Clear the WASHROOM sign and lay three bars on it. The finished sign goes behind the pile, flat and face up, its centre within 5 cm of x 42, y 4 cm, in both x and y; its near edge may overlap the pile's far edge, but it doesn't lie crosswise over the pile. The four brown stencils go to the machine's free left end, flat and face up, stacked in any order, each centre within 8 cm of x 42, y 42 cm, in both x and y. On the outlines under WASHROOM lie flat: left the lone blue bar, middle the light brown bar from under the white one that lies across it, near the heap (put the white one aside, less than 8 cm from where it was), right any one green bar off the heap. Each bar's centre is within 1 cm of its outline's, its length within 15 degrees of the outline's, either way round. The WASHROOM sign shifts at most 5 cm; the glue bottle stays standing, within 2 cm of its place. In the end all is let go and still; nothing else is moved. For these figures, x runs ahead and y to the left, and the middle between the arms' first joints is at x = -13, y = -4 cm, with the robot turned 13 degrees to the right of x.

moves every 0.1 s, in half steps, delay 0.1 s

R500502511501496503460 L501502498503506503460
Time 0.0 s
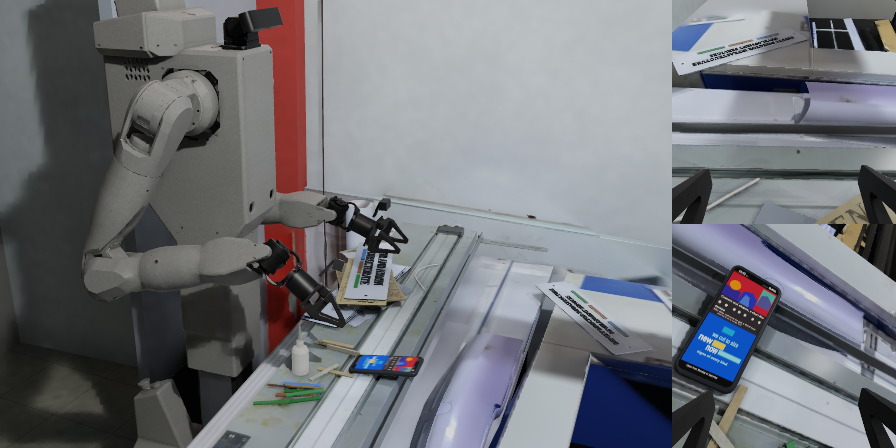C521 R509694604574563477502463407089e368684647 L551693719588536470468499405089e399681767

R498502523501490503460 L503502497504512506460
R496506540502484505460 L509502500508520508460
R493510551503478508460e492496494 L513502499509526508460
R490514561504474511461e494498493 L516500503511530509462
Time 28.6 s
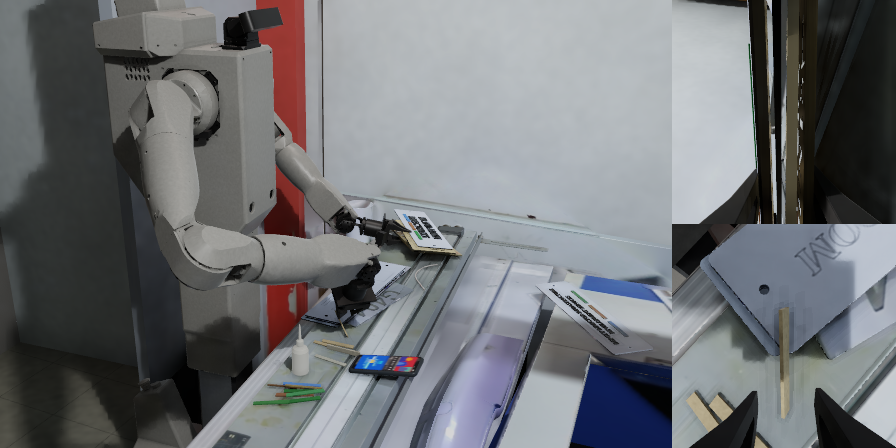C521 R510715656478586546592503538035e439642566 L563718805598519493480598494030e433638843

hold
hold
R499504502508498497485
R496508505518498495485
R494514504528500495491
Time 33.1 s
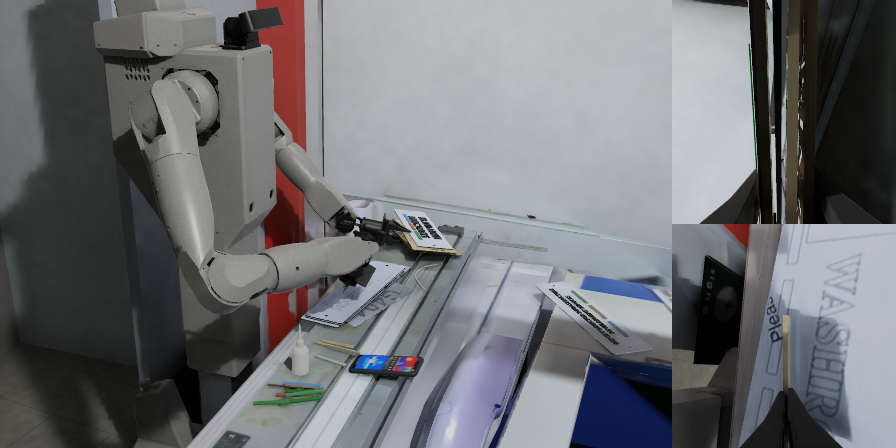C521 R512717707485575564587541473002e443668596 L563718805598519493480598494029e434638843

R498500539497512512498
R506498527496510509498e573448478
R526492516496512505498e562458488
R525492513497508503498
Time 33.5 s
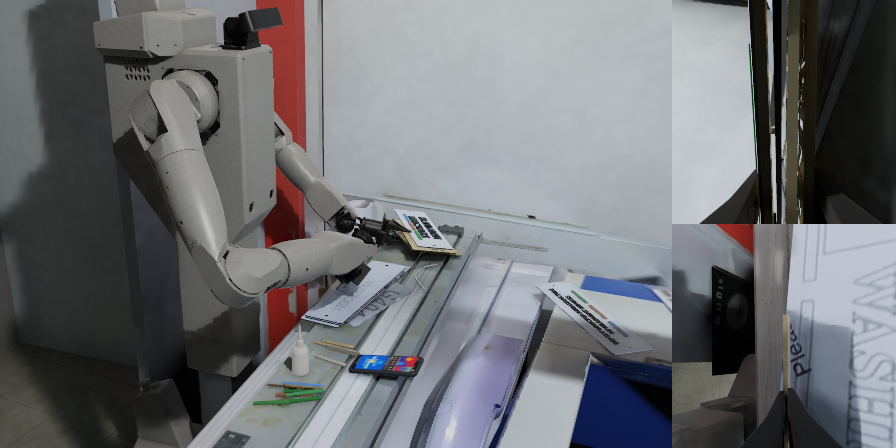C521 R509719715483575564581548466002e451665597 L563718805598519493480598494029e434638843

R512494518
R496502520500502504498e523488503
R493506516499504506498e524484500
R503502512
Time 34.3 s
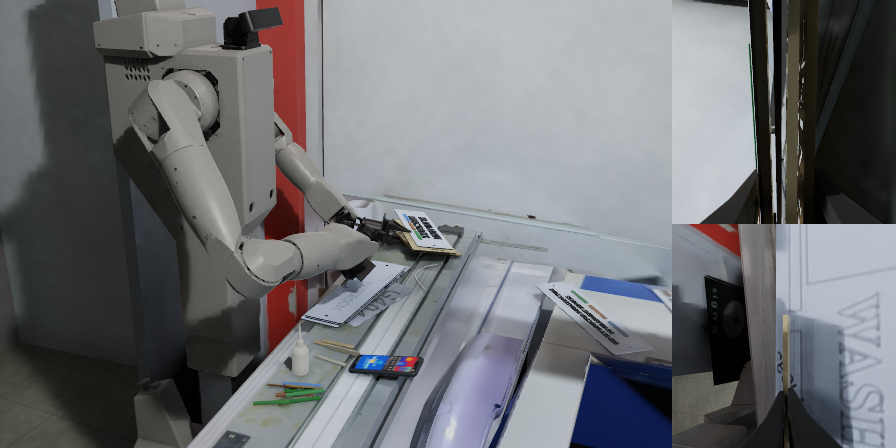C521 R511719720484576563577549460002e458661598 L563718805598519493480598494029e434638843

R508498497
R521490498
R509496500
R504498500
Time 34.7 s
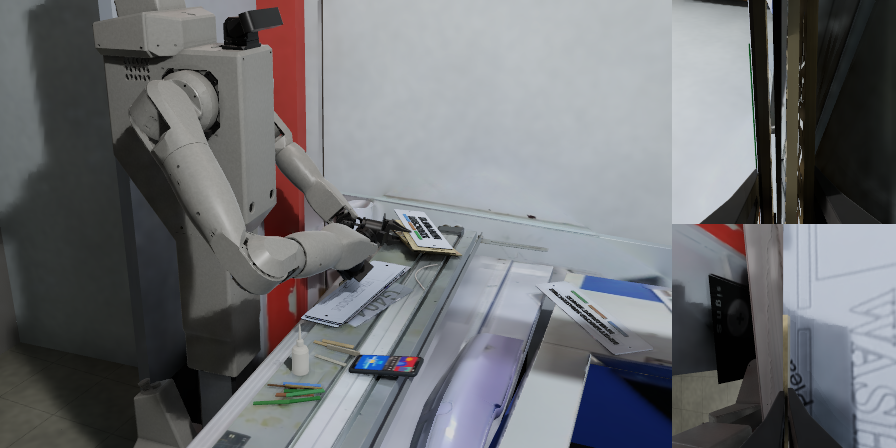C521 R510719720483576563577550460002e461659597 L563718805598519493480598494029e434637843

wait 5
R501504498 L496504498503500512514
R499508497502502501498 L496510498507500523509
R498516495e517480490 L495514498511502529517
R495524496e524474491 L498500495510504522509
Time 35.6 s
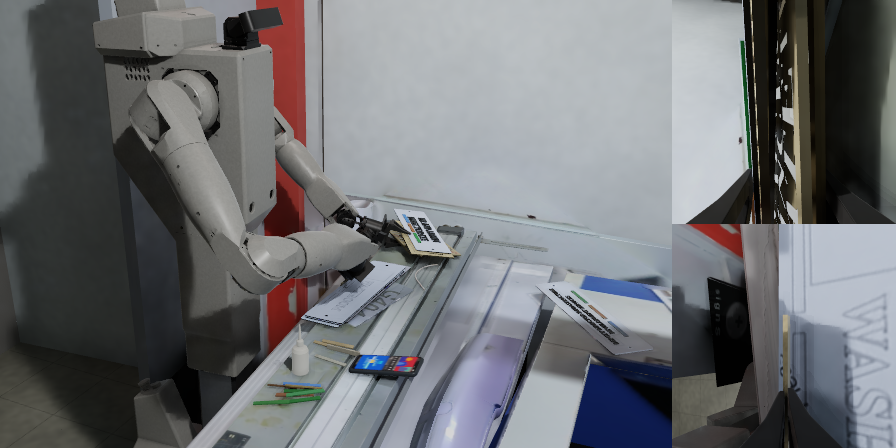C521 R511719721484575564577550460002e461658597 L561721805595531495468595496040e436634845

R500520489 L501498494509504519513
R515506496 L502494495508504517509
R505506498 L491494496504502511505
R501506498 L479492497
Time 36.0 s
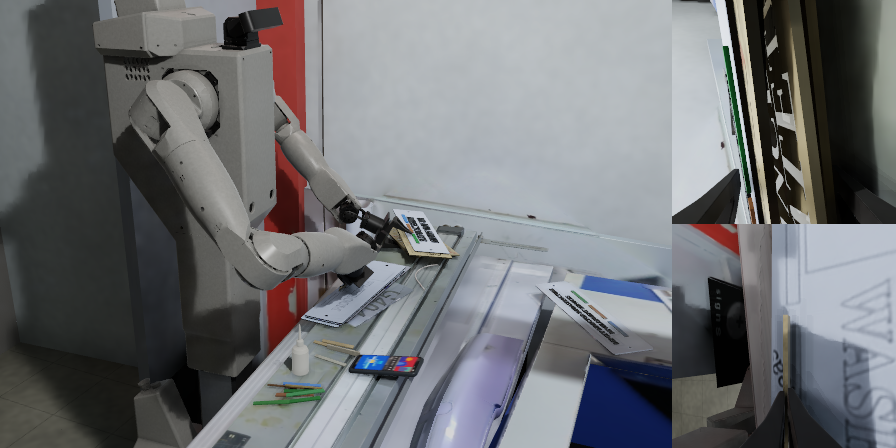C521 R511722720484575564576551460002e463655596 L561722805589545496456590502055e440627848

R501504498498500499514e514486498 L461492500
R501504498498500499508e517484496 L450490500
R503500497497498501515 L455490502501500498479
R504492500502500501509 L464490506500500500479
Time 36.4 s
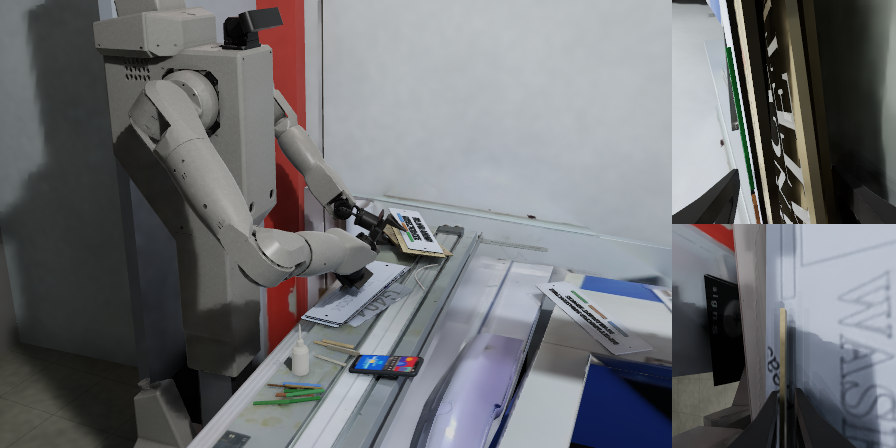C521 R511724719484576563577550460012e465654595 L554720805589546496455589503050e438623850

R500484500502500501507 L474486508501500498489
R498476499 L468496508500502504495e418526482
R499466493499500502508 L463488521e347572446
R501460483499500502508 L454478534e311594419
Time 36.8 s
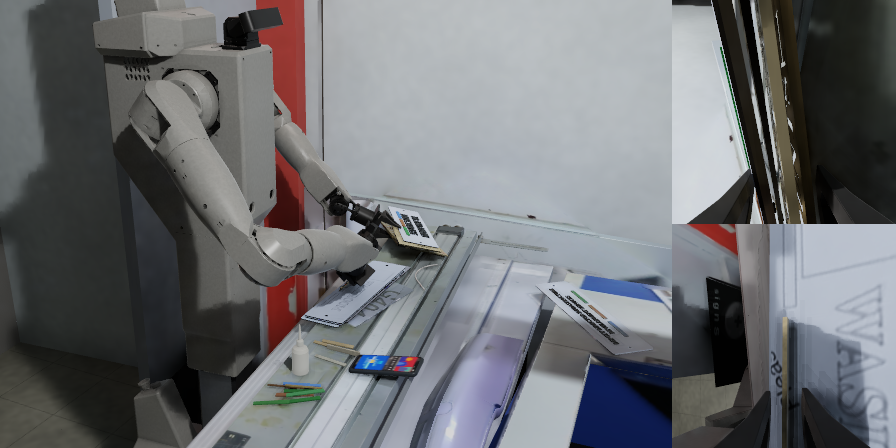C521 R512721719484575564577550460020e465653595 L552716806590543495457590504037e431622850

R500468465e505462463 L454474556498494499500e308600400
R499480447e501458452 L456472579502492496500e324590399
R503492429 L463474599503490493500e345584399
R503500423 L468480617502488490500e368580403
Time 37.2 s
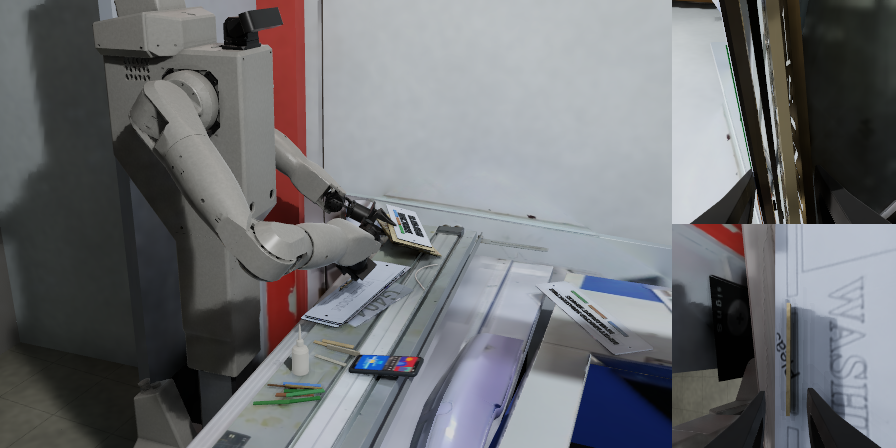C521 R513714713484575564577550460025e465648589 L548714809590544494456590502035e413631843

R497508422 L472488628503486488500e391576406
R496506424 L479492633503484488500e414572412
R498502425 L483494628502484486500e439566421
R501496424499504497500e461482454 L489496613500486485500e460560432
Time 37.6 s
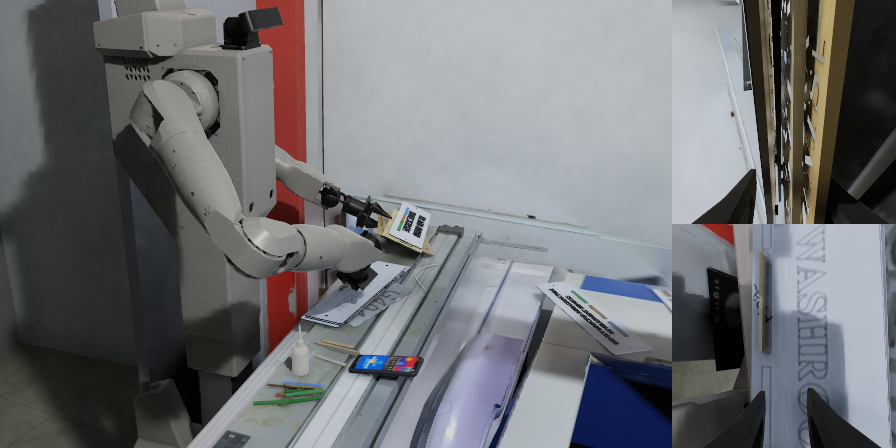C521 R513715698483575564576551460025e461643580 L546712825592540498460592501035e400640832

R501492424497508497500e450486454 L494498593499488487500e480552445
R492494424496510498500 L497498575500490489500
R485500426494510499500 L507492564500492489500
R488496427495512498500 L510492568500494489500e509544465
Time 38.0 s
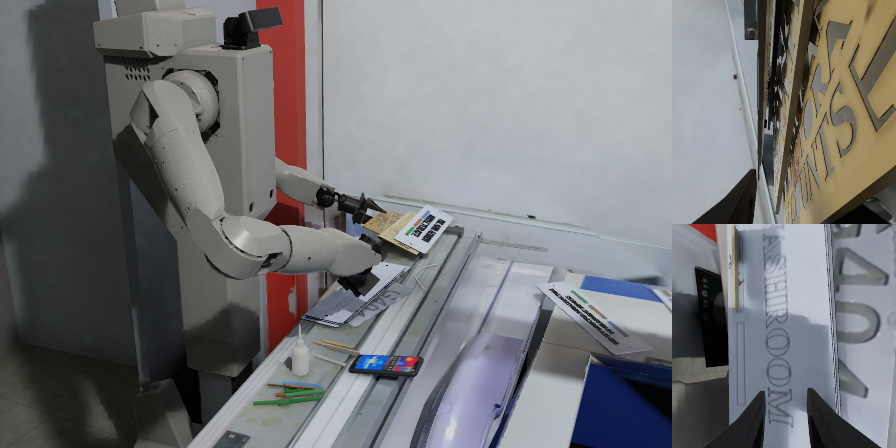C521 R514713684489577563576547455025e453639571 L543714843594534506466594498035e395649822

R491492426495512496500 L511502564500494489500e516556454
R493490427495512496500 L511512559499490488500
R495490426495512496500 L510532542499494493500
R495490428495512496500e444480464 L511532544501496494500e534536478
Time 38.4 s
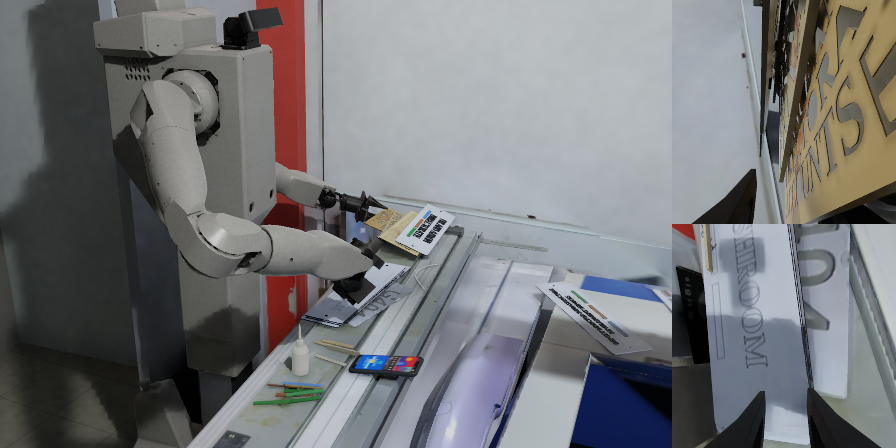C521 R513712669496580560573543447025e443635563 L544717854595529509471596497035e398657816

R495488428495512496500e442480468 L517516540503496493500e534536478
R491490426495512496500 L518506528500496491500
R484498427495512498500 L514500508499500493500
R489494430495512496500 L508496506
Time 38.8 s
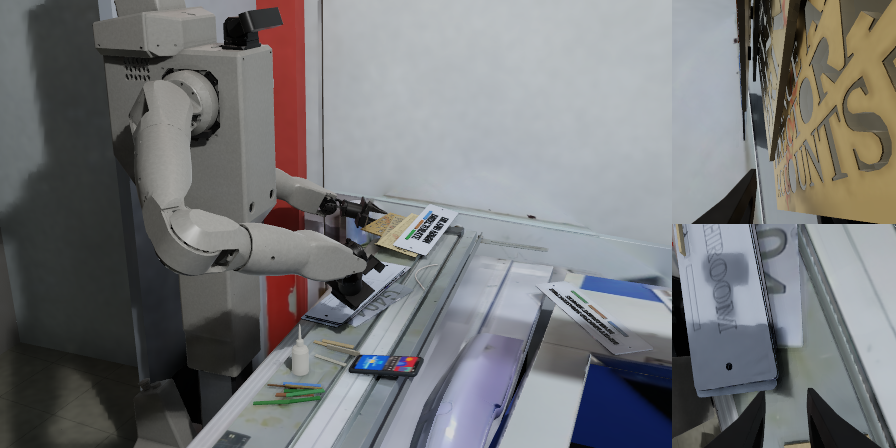C521 R513709655504582557571537440025e433630557 L545723861595527512473596497034e403662814

R491492431495512496500 L508488501e505514485
R496488429495512496500 L508488501e504518480
R495488428495512496500 L508486501
R495490428496512494500 L508492497
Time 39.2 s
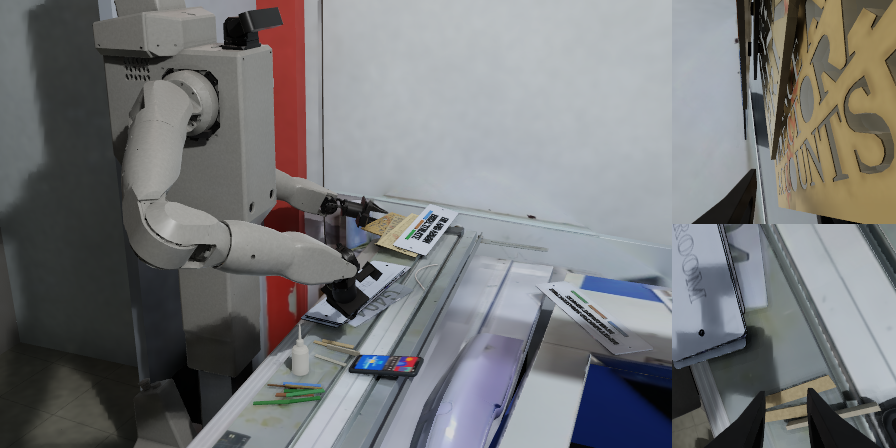C521 R512709641511584553567533433025e424625553 L546722862596527512474596498034e404663812

R496488429496514494500 L503496499
R496488429495514496500 L502494501
R496486430495512496500 L502494501e502514481
R496488430496512494500 L502496501e503516479
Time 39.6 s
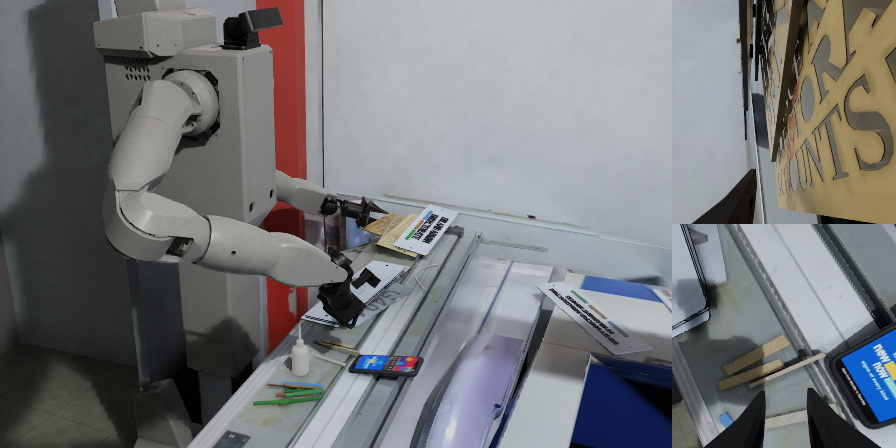C521 R512707626518586548562527427025e415620549 L546722862596526511474597497034e404664811

R496486430496512494500 L504496500
R496488429496512494500 L500504496
R490494432494514493500 L496504498
R484500436494516493500
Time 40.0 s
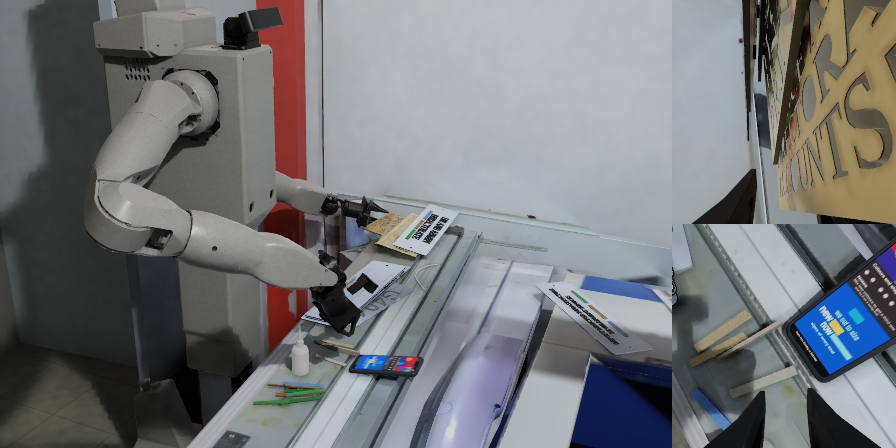C521 R511705613526587543557522421025e407615547 L546721862596525512475597497034e404666809

R468512444494518493500 Le502512486
R454524456494520493500 Le503512484
R443532462493520495500
R437536466493520495500
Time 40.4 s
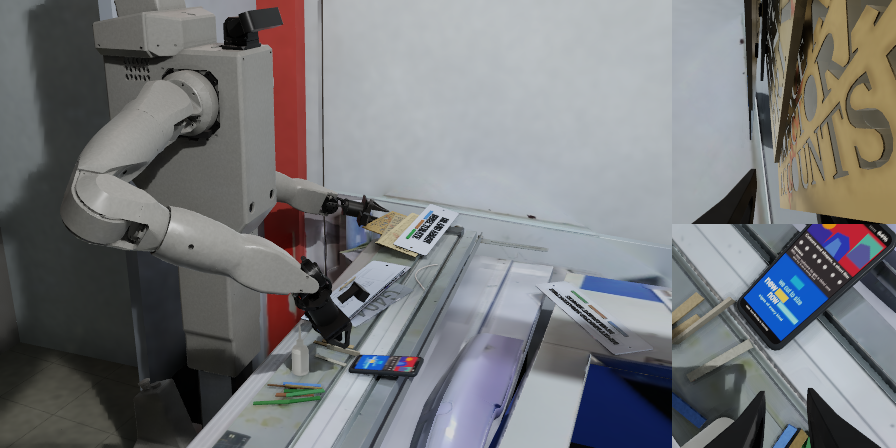C521 R508706600537587532548512413025e398610546 L546721862596525512475597498034e405667808

R439536464494520493500
R439534464494520493500
R443534466495520496500
R450528474497518497500
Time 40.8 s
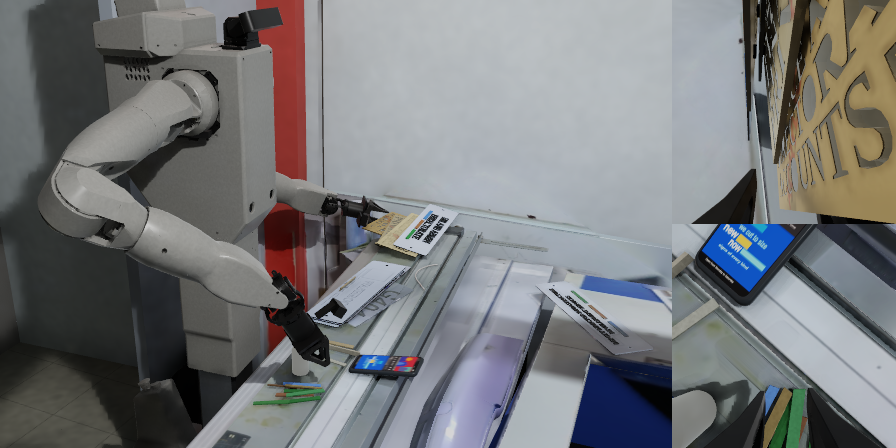C521 R498713592546586521537503407025e388607546 L546721862596525512475597497034e405667807

R461522480497514497500 Le503510488
R471520487500510496500 Le504510486
R475520491499510497500
R477520492498508499500
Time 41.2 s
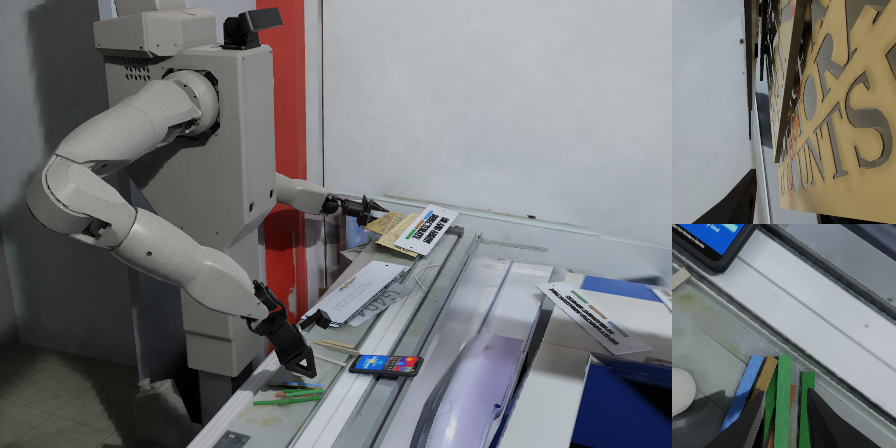C521 R492717587551585514529499404025e384605547 L546721862596525512475597498034e405668806

R482516496501506498500
R485514495503506499500
R485516494
R487516494500506500500
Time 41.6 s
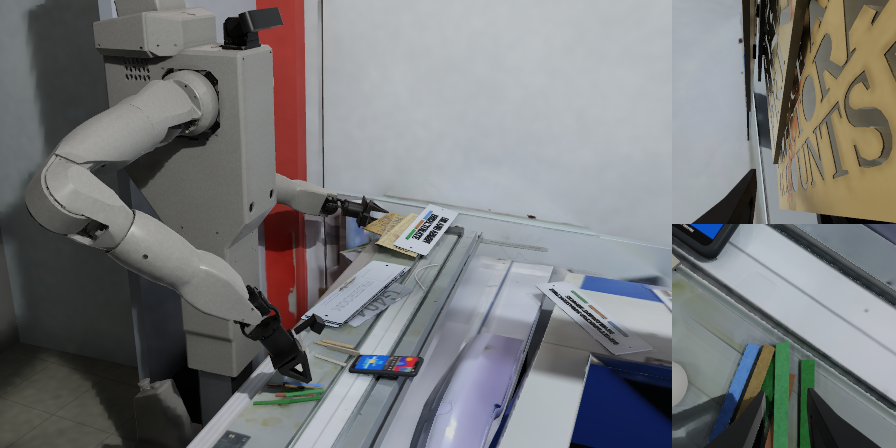C521 R490719586552584512527498404025e383605547 L546721862596525512475597497034e405668806

R490518498
R490516502
R492510503
R495504507
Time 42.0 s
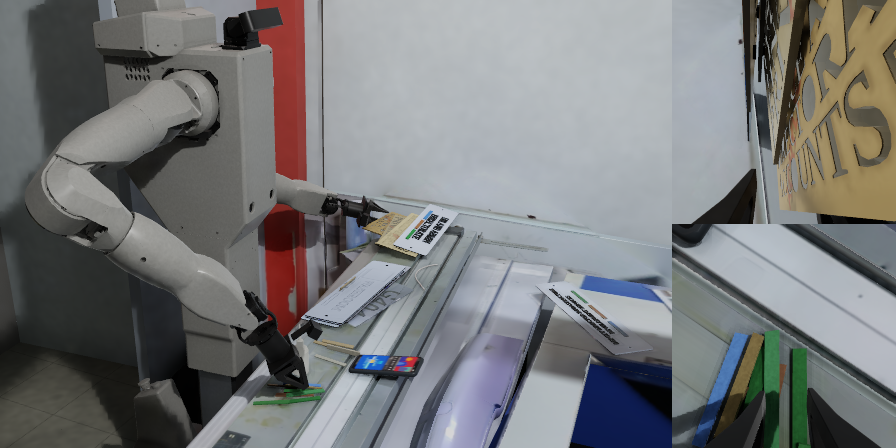C521 R488721584553584510525496403025e383606547 L546721862596526511475597497034e405668806

R497504507
R497502507
R497502507
R497502503
hold
